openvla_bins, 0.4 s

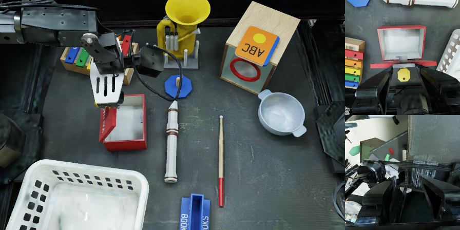R 345 183 460, 0 66 75, -4 -75 66, 41. L -131 -46 686, 5 44 90, 7 90 -44, 40. Camera 770, -1 -45 -89

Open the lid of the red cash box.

128 128 128 128 128 128 177 98 127 121 129 145 120 141
